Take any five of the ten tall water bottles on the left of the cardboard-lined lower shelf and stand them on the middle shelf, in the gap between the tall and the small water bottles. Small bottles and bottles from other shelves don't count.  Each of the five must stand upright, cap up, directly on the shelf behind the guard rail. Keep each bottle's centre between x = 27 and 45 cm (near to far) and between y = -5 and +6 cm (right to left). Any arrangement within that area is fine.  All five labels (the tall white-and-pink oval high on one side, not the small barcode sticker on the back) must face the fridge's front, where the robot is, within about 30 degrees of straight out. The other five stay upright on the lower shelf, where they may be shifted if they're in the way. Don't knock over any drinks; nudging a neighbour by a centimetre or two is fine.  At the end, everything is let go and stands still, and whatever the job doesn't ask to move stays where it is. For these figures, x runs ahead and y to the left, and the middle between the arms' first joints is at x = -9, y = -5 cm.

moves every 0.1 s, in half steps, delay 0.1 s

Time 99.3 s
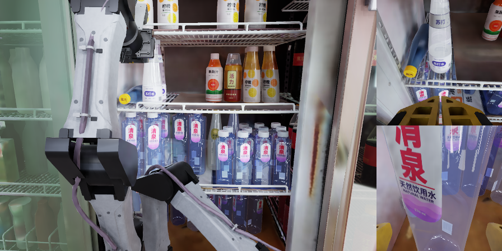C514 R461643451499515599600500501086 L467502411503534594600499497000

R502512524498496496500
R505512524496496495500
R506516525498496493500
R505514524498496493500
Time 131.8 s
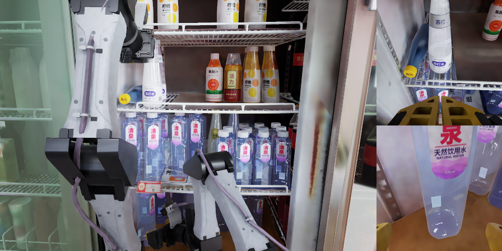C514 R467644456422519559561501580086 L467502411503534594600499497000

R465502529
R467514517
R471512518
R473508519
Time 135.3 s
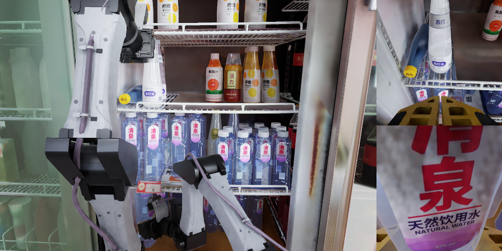C514 R457644460425520563563495577056 L467502411503534594600499497000

R504406475543518480490
R507406478542520477490
R513404482541522476490
R518404486539522475490
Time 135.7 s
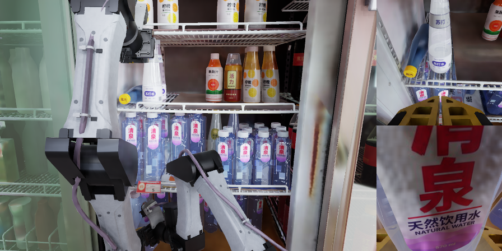C514 R458644451432526569565477573056 L467502411503534594600499497000

R524402485539524475490
R526400482538524476490
R528396476537524481490
R530394470534524485490
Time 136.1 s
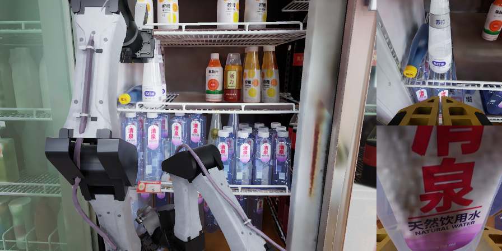C514 R462643444444533576563458565056 L467502411503534594600499497000

R533396460529526495490
R535400454524526501490
R529408469522522507490
R529404469522524514490
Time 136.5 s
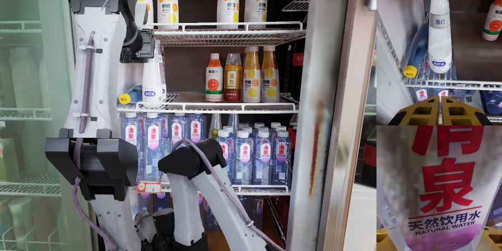C514 R467640433453536581562448559056 L467502411503534594600499497000

R531398463522526521490
R523402472519522524490
R522390474519524532490
R527378471518528539490
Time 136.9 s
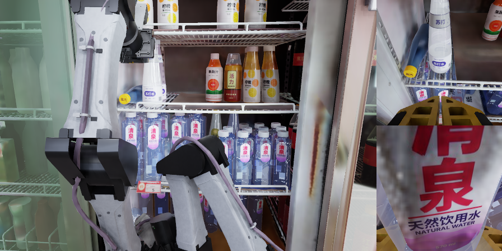C514 R470635425458533585565446553056 L467502411503534594600499497000

R531352463521532548490
R535340464522534554490
R543332473523536560490
R551330479523538562490
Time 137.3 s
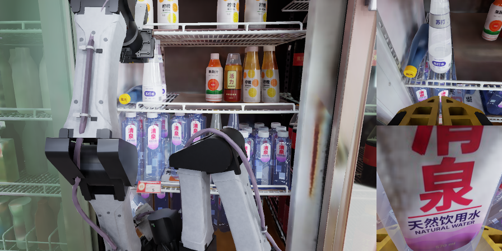C514 R472617417462519590578455543056 L467502411503534594600499497000

R558330483523538562490
R561334486523536560490
R566340492521534558490
R567348498519532554490
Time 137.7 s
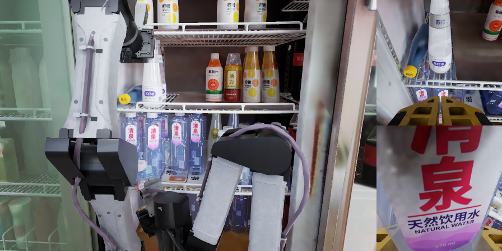C514 R477594414472500596593474527056 L467502411503534594600499497000

R565354507521528551490
R558350513523524550490
R554352525527520548490
R553354535529516545490
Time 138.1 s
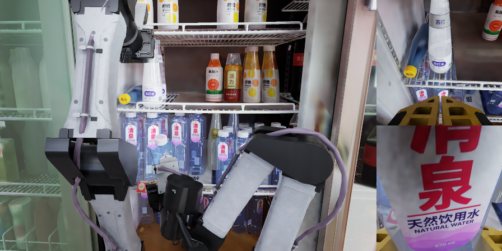C514 R484577415487488598599492512056 L467502411503534594600499497000

R558376549531518539490
R553390555532516534490
R535408544529506525490
R525428546527504518490
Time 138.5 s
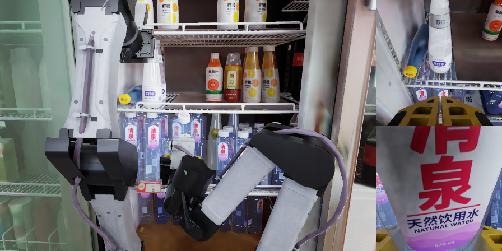C514 R495567425506479598600506496056 L467502411503534594600499497000

R529434555529504522490
R533446560526506522490
R532458554523504522490
R525474544517502520490
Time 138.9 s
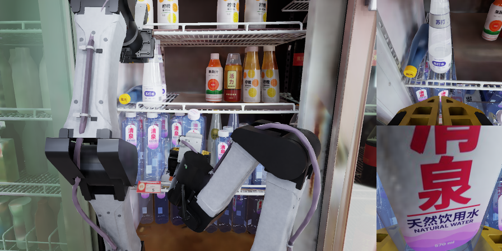C514 R501568435517476596598511486056 L467502411503534594600499497000

R518482539513502520490
R511486528510500517490
R507488520509500514490
R504478515506498512490
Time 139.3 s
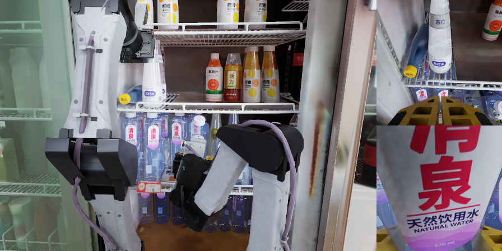C514 R503574440521480596597512481056 L467502411503534594600499497000

R504468515504498511490
R506456515503498512490
R508458513503498512490
R508458513502498514490
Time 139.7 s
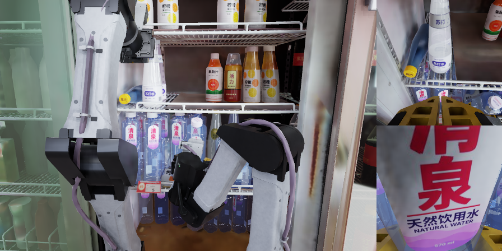C514 R502576442521486597598508480056 L467502411503534594600499497000

R506458512502496514490
R505458514502496514490
R503456512504494515490
R502456514503494512490
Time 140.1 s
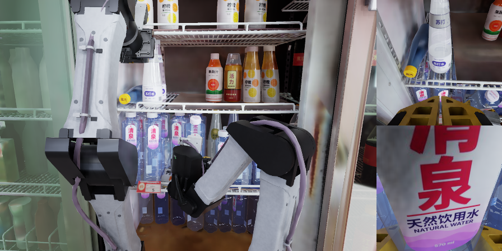C514 R502576444522493597598505479056 L467502411503534594600499497000

R501456516503494512490
R501456516502494511490
R500456517500494513490
R500456517500494513490
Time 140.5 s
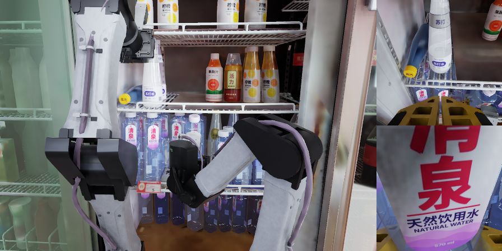C514 R502576446522500598598502478056 L467502411503534594600499497000

R501456516500494513490
R502458517500494513490
R501458518499494514490
R501460518498496513490
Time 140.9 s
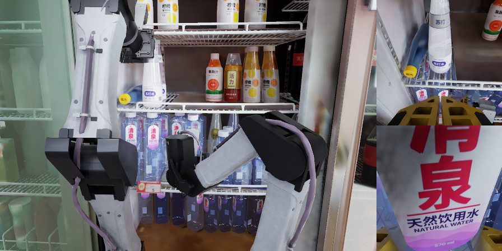C514 R501576448521508597598498479056 L467502411503534594600499497000

R501462518498496513490
R504470515499496512490
R503476512502496511490
R502482511501496508490
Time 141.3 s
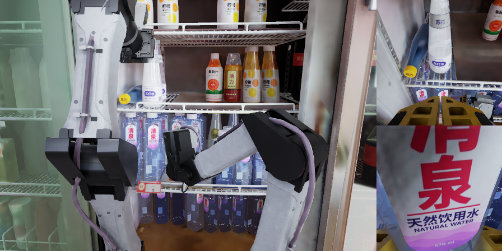C514 R501577450522513597598497479056 L467502411503534594600499497000

R501482508501496508490
R501488508501496506490
R501494506499498504490
R501500506
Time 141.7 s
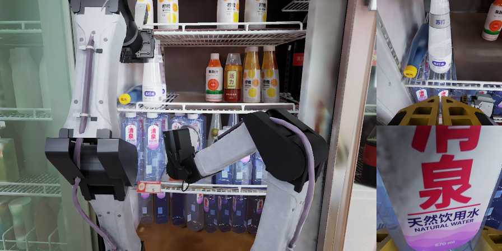C514 R501577450522515596598497478055 L467502411503534594600499497000

R501502506499498502490
R501502506
R501502506
R501502506
R501502506
R499502504
R499502504
R499502504
R499502504
hold
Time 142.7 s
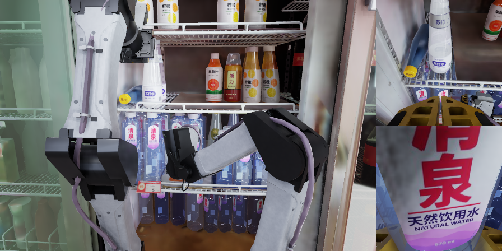C514 R501577450522515596598498478055 L467502411503534594600499497000

hold
hold
hold
hold
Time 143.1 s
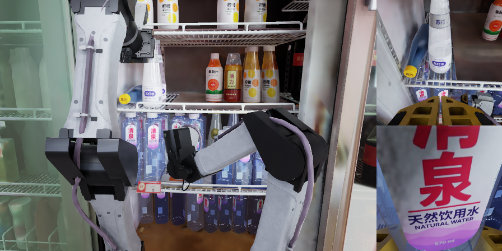C514 R501577450521515596598498479055 L467502411503534594600499497000

hold
R498500499500498500516
R498500496500498500516
R494498478500498500512
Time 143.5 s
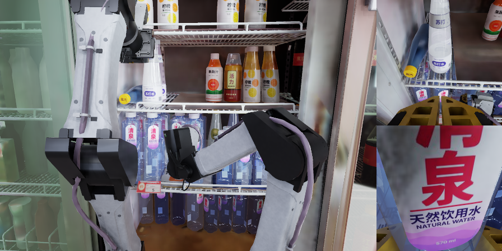C514 R501577451520516597598498480070 L467502411503534594600499497000

R497490458
R495486434
R490482420
R497482425505506504500
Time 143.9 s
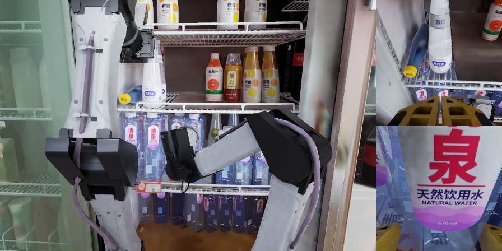C514 R498577445517518597599496483070 L467502411503534594600499497000

R505486434506508502500
R511488443508510503500
R517490450508512503500
R521494456506514502500
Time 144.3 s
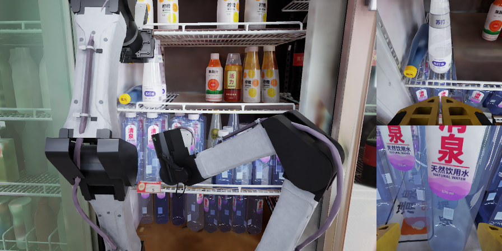C514 R495576437515518597599497485070 L467502411503534594600499497000

R522494461507514500500
R524492468507514500500
R524492468506512499500
R523492467506512499500
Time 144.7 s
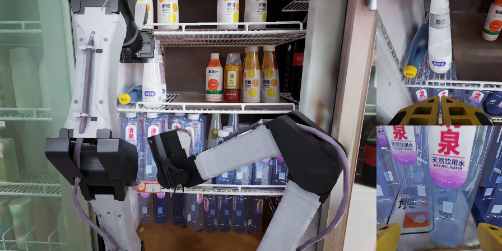C514 R495577434516519597599497484070 L467502411503534594600499497000

R521488466507510500500
R521488468509510502500
R522488474507512500500
R524494478506512499500
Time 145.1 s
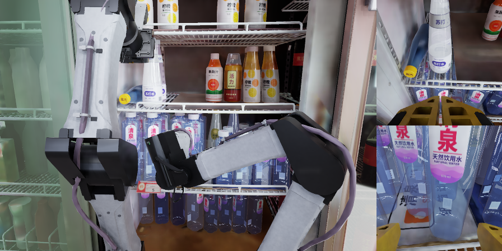C514 R494576432516518597599497484070 L467502411503534594600499497000

R522492481507510500500
R520488483507510500500
R520490483507510500500
R520490483507510500500
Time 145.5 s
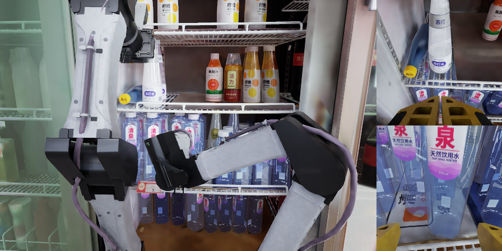C514 R494577432517519597599497484070 L467502411503534594600499497000

R520490483507510500500
R519490484507508500500
R519490484507508498500
R520490483507508498500
R520490483507508498500
R519490484506508499500
R519490484506508499500
R519490484506508499500
R519490484507508498500
R519490484507508500500
R519490484507508498500
R519490484507508498500
R519490484507508498500
R519490484506508499500
R520490483506508499500
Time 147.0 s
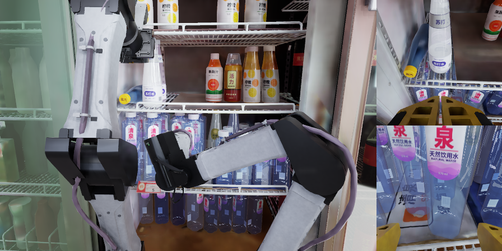C514 R495577431517518597599498483070 L467502411503534594600499497000

R518490486506508499500
R517494488505508496500
R517496488504508498500
R516498489504508498500
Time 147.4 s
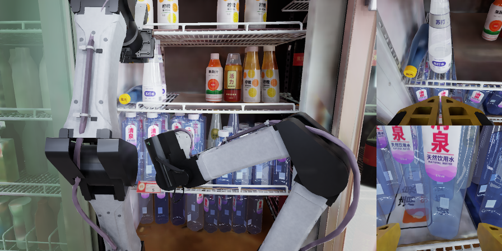C514 R495576431517518597598499483070 L467502411503534594600499497000

R516496489504508498500
R516496489504506498500
R513498500504512498512
R509498512504518498512
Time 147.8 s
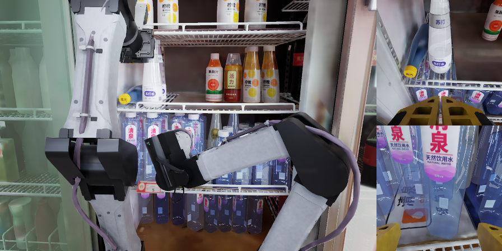C514 R495576431518517597598498482076 L467502411503534594600499497000

R508498526504522498506
R509488534506524502500
R522478544508522503500
R528476546509518504500
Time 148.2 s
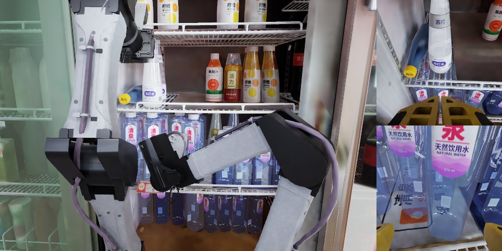C514 R494579436524518595597496476082 L467502411503534594600499497000

R526478532506514502500
R517484528504508498500
R512484527
R514486528
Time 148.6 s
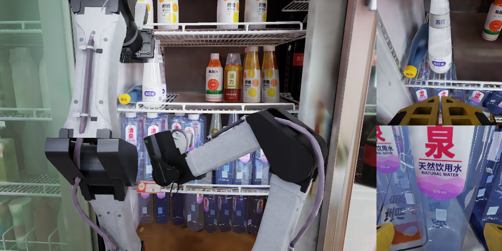C514 R497578441529516594596499471082 L467502411503534594600499497000

R512486524
R509484522
R509482522
R510482520
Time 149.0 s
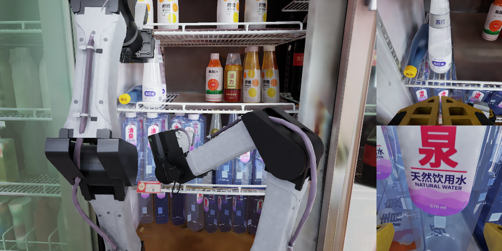C514 R498578445529517594596498471082 L467502411503534594600499497000

R510482520
R508484516
R506484512
R504484508
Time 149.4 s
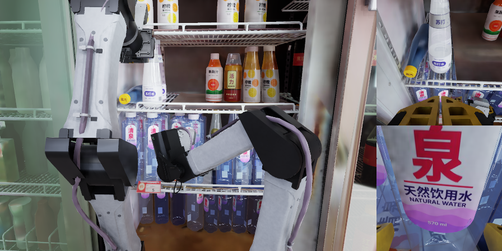C514 R499578447528517594596497472082 L467502411503534594600499497000

R505482506
R506480505
R506482505
R506480505
R506480505
R506482505
R506482505
R508482503
R506482505
R506482505
R506482505
R506482505
R506482505
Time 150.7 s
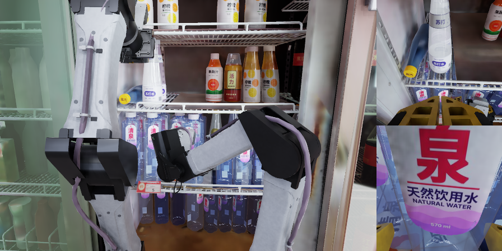C514 R499578447528517594596498472082 L467502411503534594600499497000

R508486503
R507492500
R506496499
R506496499
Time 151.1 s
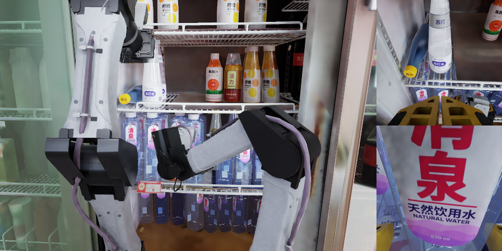C514 R499577448529516594596498471082 L467502411503534594600499497000

R506496499
R506496499
R506496499
R506496499
R506496499
R504496498
R504496498
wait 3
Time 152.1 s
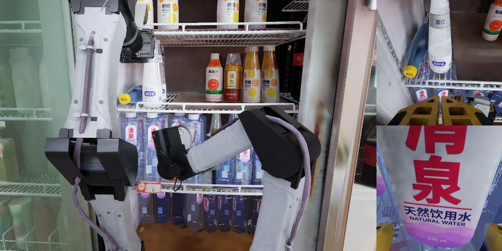C514 R499576448530516594595498470082 L467502411503534594600499497000

R498500499500500500460
R494502501500500500460
R497484500505500504470
R497464500508502509477
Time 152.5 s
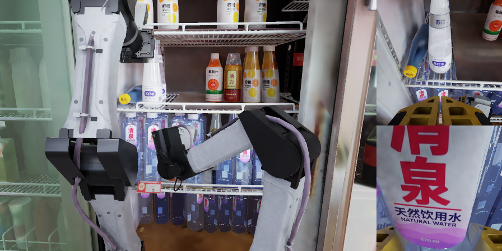C514 R500576448531515594595498469054 L467502411503534594600499497000

R498452499510502510477
R500440500513504512477
R502440501515502514490
R502444501515500514490
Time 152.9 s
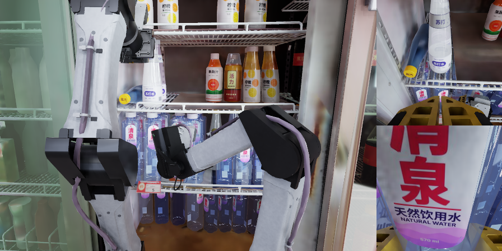C514 R499575448531515594595498469054 L467502411503534594600499497000

R506448509513494512490
R508446516513486512490
R510448517514480511490
R506448512514478508490
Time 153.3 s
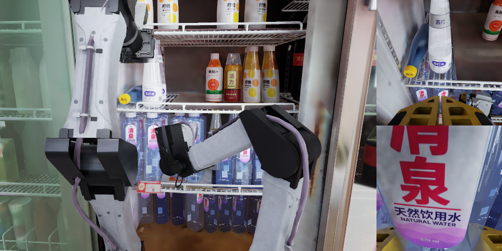C514 R501574451528514595596500472054 L467502411503534594600499497000

R502454501511480508490
R496458495510484507490
R497458490511490508490
R497458490513492510490
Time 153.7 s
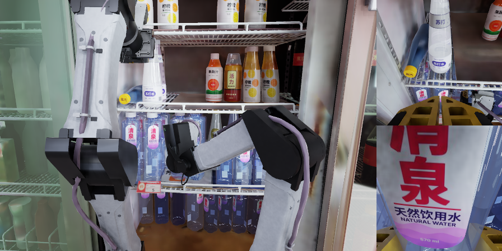C514 R501573453523515596597499477054 L467502411503534594600499497000

R497474488508492509490
R494488488505492506490
R494496488504492505490
R494492488505492506490
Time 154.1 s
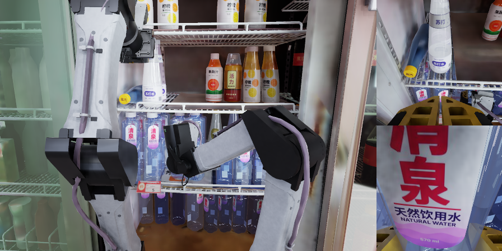C514 R501575452522515596597498478054 L467502411503534594600499497000

R491492488504492505490
R490492490504492505490
R490494490504492505490
R492500491502492504490
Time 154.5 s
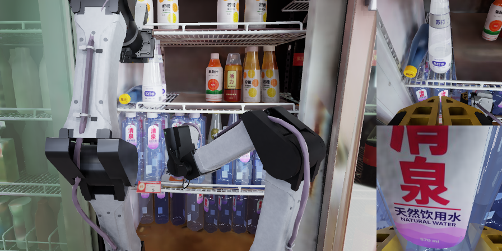C514 R502576452522516596598497478054 L467502411503534594600499497000

R492506491500492503490
R490508490500492503490
R490512490499492502490
R490512490499492502490
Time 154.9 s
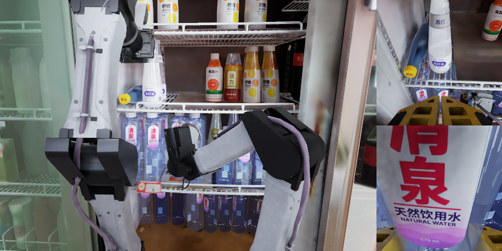C514 R502576452522516596598497478054 L467502411503534594600499497000

R493512490499492502490
R493512490499492502490
R492512491499492502490
R492512491499492502490
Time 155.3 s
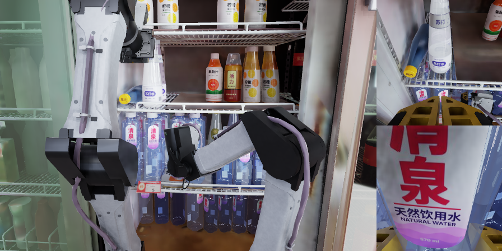C514 R502576452522515596598498478054 L467502411503534594600499497000

R490512490499492502490
R490512490497492500490
R492512491497492500490
R492510491497492500490
R492510491497492500490
R490510490499492502490
R490510490499492502490
R492512491497492500490
R492512491497492500490
R492510491497492500490
R490512490497492500490
R490510490497492500490
R492512491497492500490
R492510491499492502490
R492510491497492500490
R490512490497492500490
R490510490499492502490
R492510491497492500490
R492512491497492500490
R492510491497492500490
R494510495497492500523
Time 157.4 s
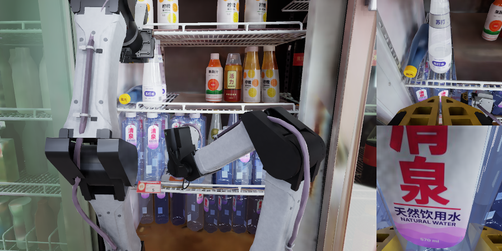C514 R502576452522515596598498478054 L467502411503534594600499497000

R498510499497492500523
R495510494497492500517
R494508488497494500500
R493506480
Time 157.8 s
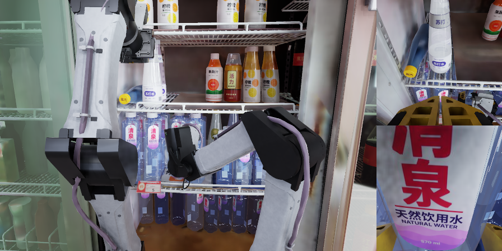C514 R502576452522515596598498478076 L467502411503534594600499497000

R492504471499496502500
R492502464
R491504456497500500500
R491512448
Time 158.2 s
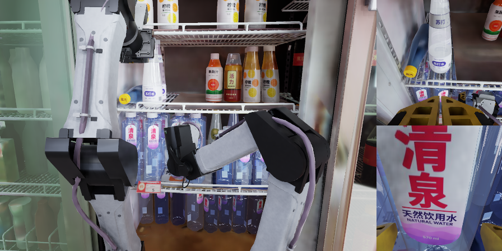C514 R501574449522515596598498478076 L467502411503534594600499497000

R493514447
R493516440
R493518440
R496518452
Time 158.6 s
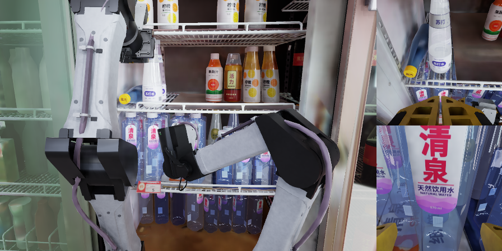C514 R499574442522515596598497478076 L467502411503534594600499497000

R499518459
R500520460
R497522460
R499520464
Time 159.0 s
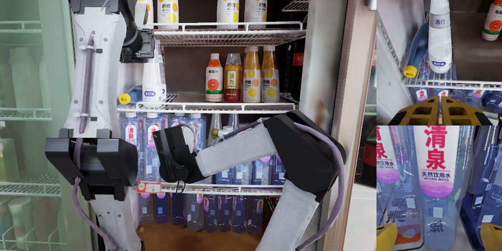C514 R498573437522515596597498478076 L467502411503534594600499497000

R501520473
R501520473
R499520472
R497520468
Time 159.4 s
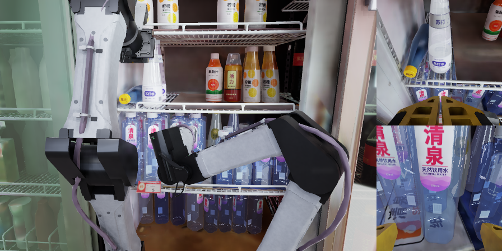C514 R498573435523515596597498477076 L467502411503534594600499497000

R497520470
R500520477
R503520482
R502520484
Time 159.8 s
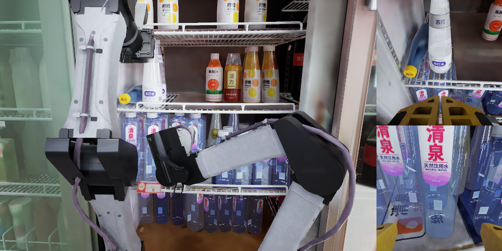C514 R497573433523515596597499477076 L467502411503534594600499497000

R502520484
R501520486
R501520486
R501520486
R501520486
R501520486
